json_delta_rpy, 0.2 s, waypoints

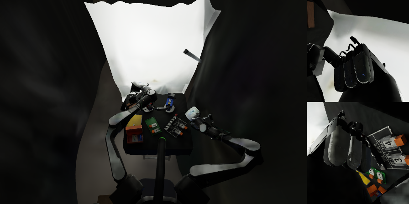R 424 -270 91, 0 1 -100, -92 -40 0, 97, tips 26 133 65, 32 7 74, 21 72 4, 37 72 -9, 51 70 -22. L 583 159 172, 1 0 -100, 93 36 1, 8, tips 28 -89 79, 26 -54 80, 14 -73 20, 29 -74 7, 44 -78 -6. Camera -118 18 1182, 54 2 -84, 1 -100 -1

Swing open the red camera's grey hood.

{"right": {"position": {"x": -0.1, "y": 0.0, "z": 0.1}, "rotation": {"roll": -0.6, "pitch": 0.0, "yaw": 0.2}, "middle": {"middle_x": 0.0, "middle_y": 0.0, "middle_z": -0.1}}, "left": {"position": {"x": -1.4, "y": 1.7, "z": -2.0}, "rotation": {"roll": -0.7, "pitch": 0.5, "yaw": -0.8}, "grip": 0.04, "index": {"index_x": 0.0, "index_y": -0.1, "index_z": 0.0}}}
